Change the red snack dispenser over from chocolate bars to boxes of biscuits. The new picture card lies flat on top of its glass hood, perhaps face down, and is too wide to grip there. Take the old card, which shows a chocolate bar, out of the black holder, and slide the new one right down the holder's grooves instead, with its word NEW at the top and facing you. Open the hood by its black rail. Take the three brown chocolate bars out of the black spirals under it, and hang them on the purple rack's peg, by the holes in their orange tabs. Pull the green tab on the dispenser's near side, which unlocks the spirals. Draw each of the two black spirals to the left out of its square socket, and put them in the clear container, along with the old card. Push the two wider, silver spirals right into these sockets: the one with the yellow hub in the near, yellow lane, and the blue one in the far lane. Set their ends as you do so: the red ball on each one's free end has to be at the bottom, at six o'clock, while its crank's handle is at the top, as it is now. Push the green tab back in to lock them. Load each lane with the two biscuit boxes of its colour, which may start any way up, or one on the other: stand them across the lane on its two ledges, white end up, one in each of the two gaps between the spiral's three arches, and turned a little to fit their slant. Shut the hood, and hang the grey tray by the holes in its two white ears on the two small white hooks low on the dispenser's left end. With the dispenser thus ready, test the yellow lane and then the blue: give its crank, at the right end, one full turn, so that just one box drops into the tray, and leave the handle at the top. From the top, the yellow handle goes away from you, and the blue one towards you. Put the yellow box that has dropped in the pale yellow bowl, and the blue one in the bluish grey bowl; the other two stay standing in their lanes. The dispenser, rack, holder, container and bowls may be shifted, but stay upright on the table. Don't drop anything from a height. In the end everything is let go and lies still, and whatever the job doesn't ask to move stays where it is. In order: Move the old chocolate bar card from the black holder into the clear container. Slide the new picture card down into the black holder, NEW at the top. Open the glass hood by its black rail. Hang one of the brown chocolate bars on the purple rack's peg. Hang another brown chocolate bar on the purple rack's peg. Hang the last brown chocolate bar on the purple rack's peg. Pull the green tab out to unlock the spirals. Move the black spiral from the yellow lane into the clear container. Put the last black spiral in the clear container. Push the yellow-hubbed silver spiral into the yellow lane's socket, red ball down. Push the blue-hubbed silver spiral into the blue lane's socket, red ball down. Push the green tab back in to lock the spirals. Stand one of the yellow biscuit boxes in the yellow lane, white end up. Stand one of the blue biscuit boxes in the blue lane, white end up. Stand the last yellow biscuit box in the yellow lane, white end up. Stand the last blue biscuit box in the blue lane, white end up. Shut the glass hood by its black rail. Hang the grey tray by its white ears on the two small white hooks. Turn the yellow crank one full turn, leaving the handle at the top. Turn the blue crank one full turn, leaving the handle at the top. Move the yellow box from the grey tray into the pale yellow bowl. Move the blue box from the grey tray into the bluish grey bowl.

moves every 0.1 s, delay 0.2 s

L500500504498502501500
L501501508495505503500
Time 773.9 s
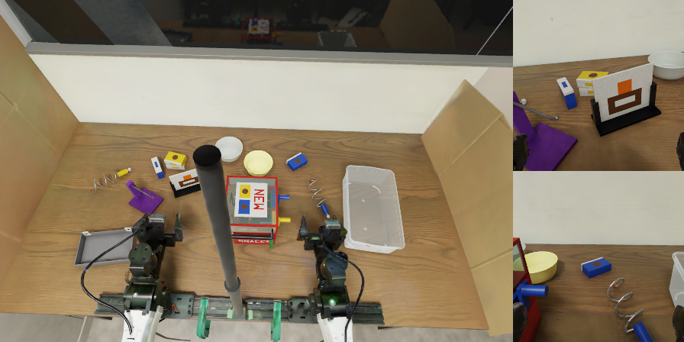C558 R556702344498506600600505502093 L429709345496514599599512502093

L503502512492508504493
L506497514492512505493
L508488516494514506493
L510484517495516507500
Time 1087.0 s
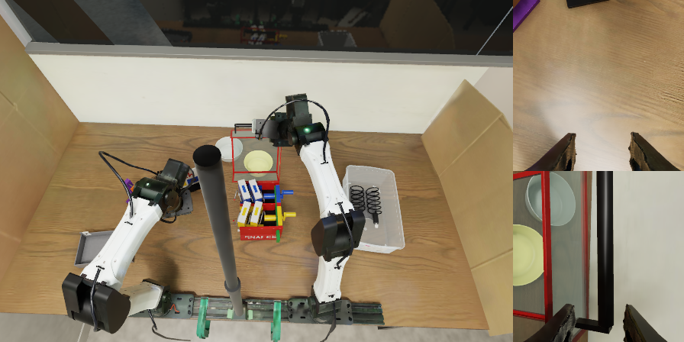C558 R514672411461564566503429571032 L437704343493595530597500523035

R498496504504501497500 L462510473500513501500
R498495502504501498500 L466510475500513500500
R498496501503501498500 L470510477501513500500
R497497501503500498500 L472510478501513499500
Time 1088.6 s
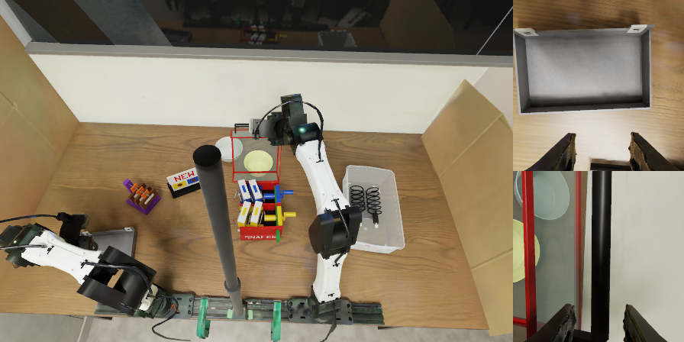C558 R513674413464564568501427569032 L374712313501594535600496506035

R500497499 L486496497506508503500
R500498499 L495495502505505502500
L502495504504503501500
L502495504504502500500
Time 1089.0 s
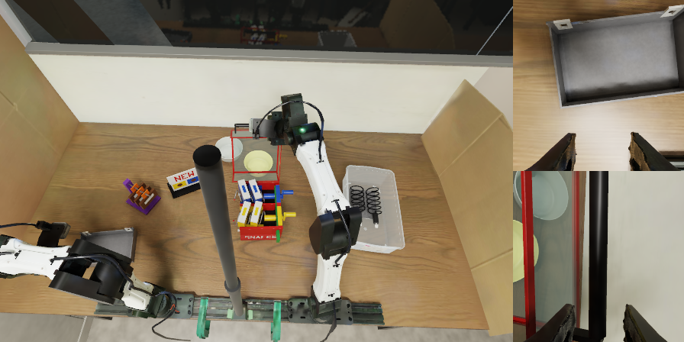C558 R513672413464563568501427568032 L365712310502593538600499498035

L503496503503501499500
L502496503503500499500
L501497503
L501498502
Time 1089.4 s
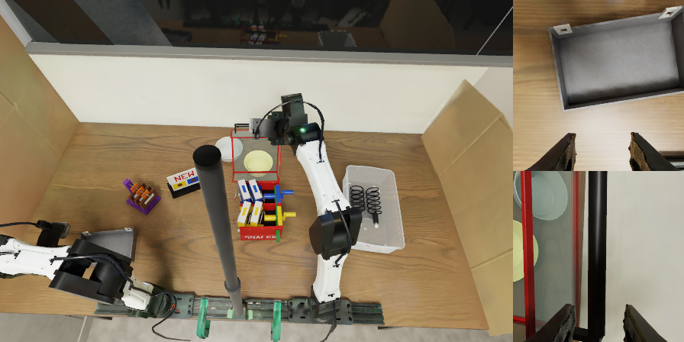C558 R513672413464563568501427568032 L366712311502592539600499496035

hold
hold
hold
hold
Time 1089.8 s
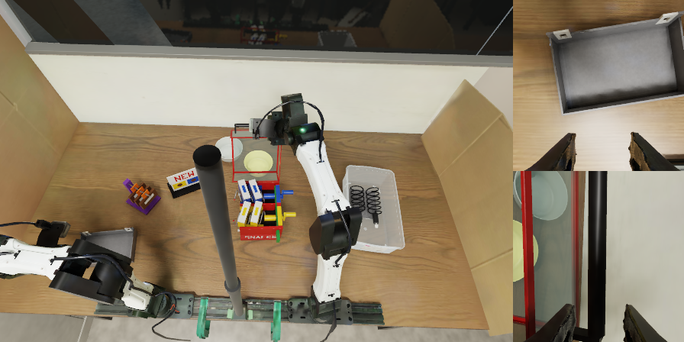C558 R513672413464563568501427568032 L366711311502591540600499496035

R497504503
R495506506
R494509508
R493511509498500499500
R493514511
R494514511
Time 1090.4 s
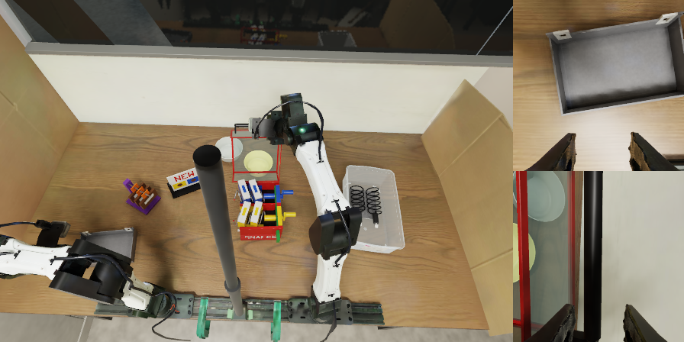C558 R512672413463562569501426567032 L366711311503591540600499496035

R495516512
R496515512
R495515514
R495513513
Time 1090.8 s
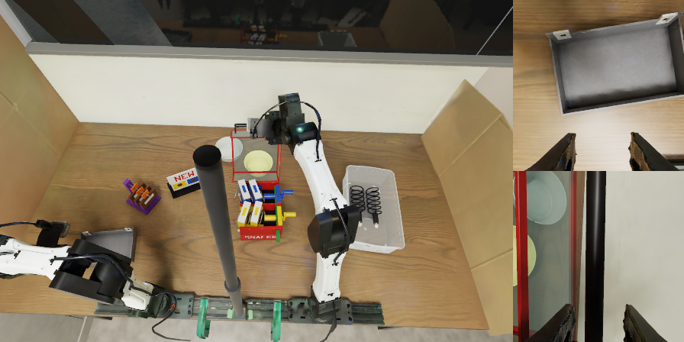C558 R511673414463563568500427568032 L366711311503591540600499496035

R497511511
R498509510
R499508510
R499508510
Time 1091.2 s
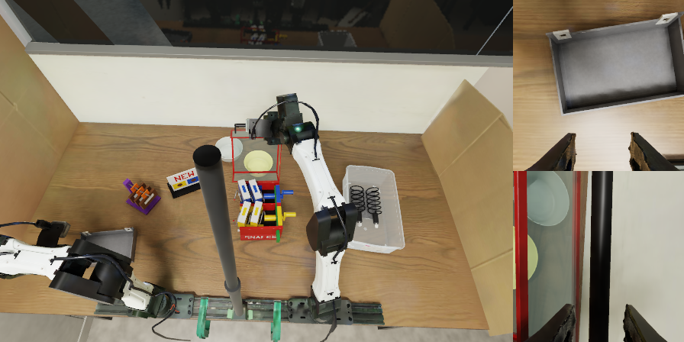C558 R510675415462564567500427569032 L366711311503591540600499497035

R499508510
R499508508
R500505505
R500501503
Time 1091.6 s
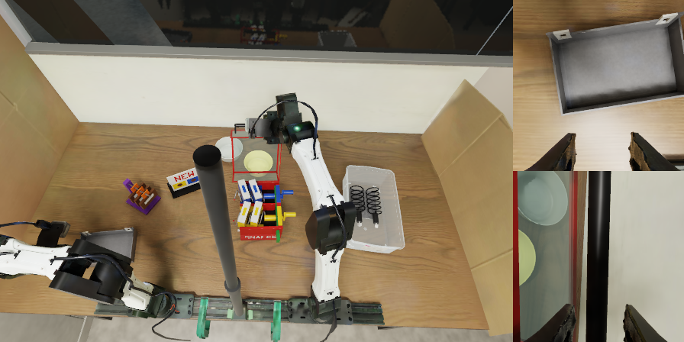C558 R510677417463564567500427569032 L366711311503591540600499497035

R500498501
hold
hold
hold
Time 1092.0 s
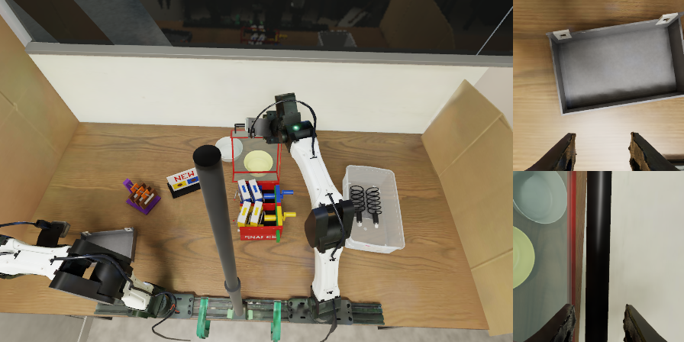C558 R510677418464564568500427569032 L366711311503591540600499497035

R500500500500500500468
R500501500500500500468
R500499501501500500487
R500499500500500500487
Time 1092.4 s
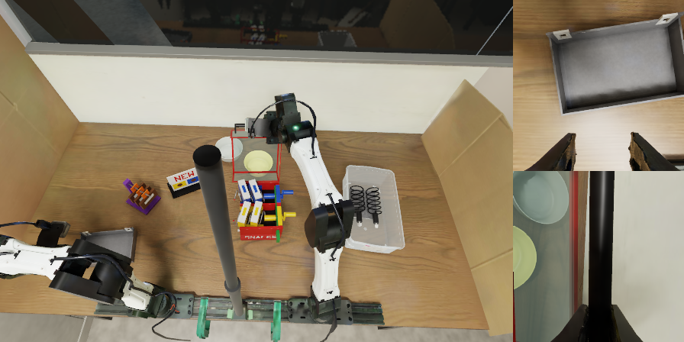C558 R510677417464565567500428569014 L366711311503591540600499497035

R500499500500500500487
R500496493
R501493486
R501490478
R502487470
R502482459
R503480452
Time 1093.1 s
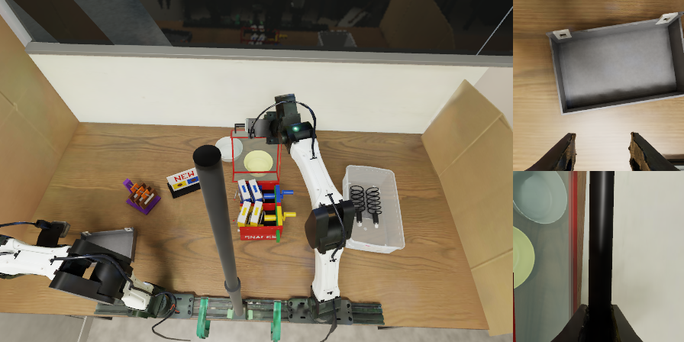C558 R510676416464563569500427568014 L366711311503591540600499497035

R503482448
R503485445
R503488441497500501490
R504492439496500501490
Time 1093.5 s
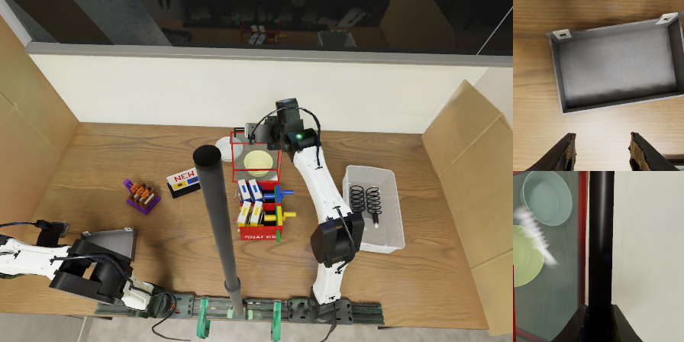C558 R510670405464562569500426567014 L366711311503591540600499497035

R503497439496500501490
R503501440496500501490
R503506441496500501490
R503510442496500501490
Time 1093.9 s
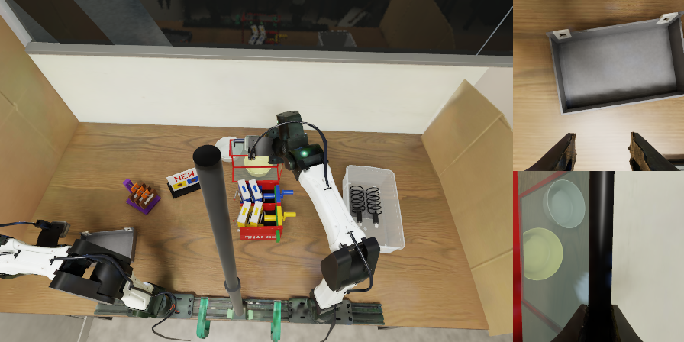C558 R510667389464562570501426567014 L366711311503591540600499497035

R503515443496500501490
R503518445496500501490
R503522447496500501490
R503526449496500500490
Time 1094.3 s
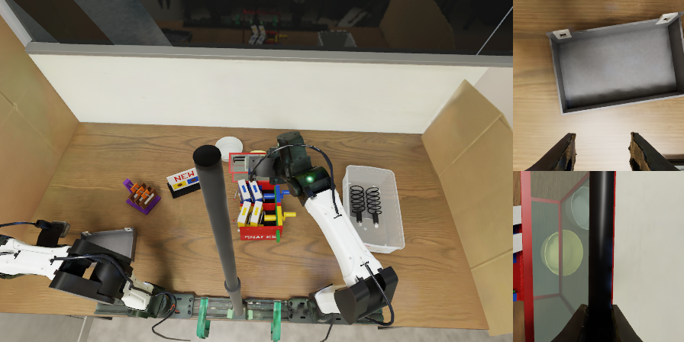C558 R511669373464563569500426567014 L366711311502591540600499497035

R503529452496500501490
R503532454496500501490
R502536457496500501490
R502539458495500501490
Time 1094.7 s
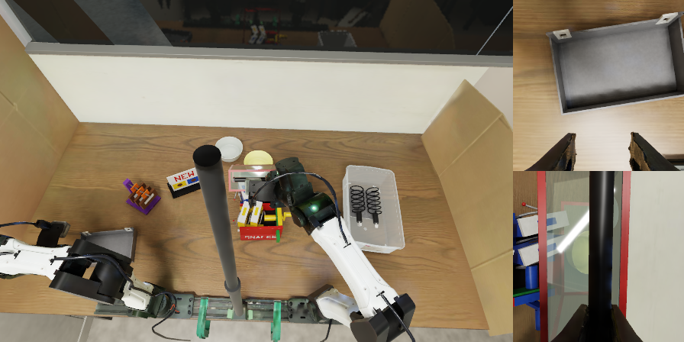C558 R511675358464563569501426567014 L366711311502591540600499497035

R502542461495500500490
R502545464495500501490
R502546468496500501490
R502548471495500500490
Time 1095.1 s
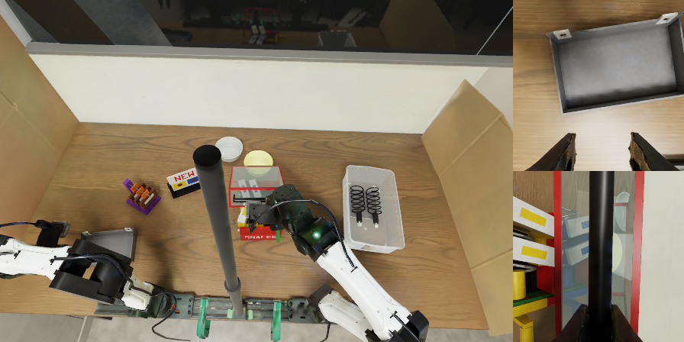C558 R512685347464563569501426567014 L366711311502591540600499497035

R501549474494500500490
R501549478494500500490
R501545482494500501490
R501541485494500501490
